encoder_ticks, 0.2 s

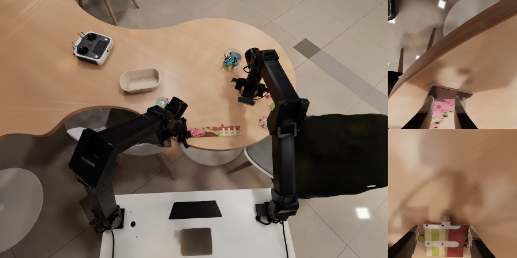R joints 4 148 138 -78 0 -150, 508 -267 15, -1 0 -100, 43 90 0, 55. L joints -38 112 74 -33 11 -146, 327 22 15, 11 -33 -94, 95 33 -1, 23. Camera 11 -4 805, 39 -1 -92, -4 -100 -1
2094,3731,3615,1166,2053,344,55,1620,3319,2885,1677,2168,382,23

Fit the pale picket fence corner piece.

2094,3729,3612,1168,2053,344,38,1620,3319,2885,1677,2168,382,22
